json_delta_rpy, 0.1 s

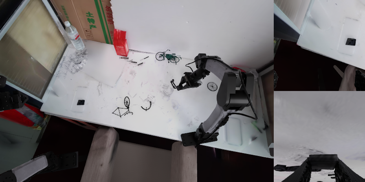R 316 -381 44, -6 45 -89, -99 -11 1, 31. L 270 438 305, 45 -3 -89, -2 -100 2, 94. Camera -2 -37 854, 38 -6 -92, -16 -99 0

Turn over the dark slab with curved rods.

{"right": {"position": {"x": 0.0, "y": -0.7, "z": 2.8}, "rotation": {"roll": -3.8, "pitch": -2.0, "yaw": 1.1}, "grip": 0.26}}
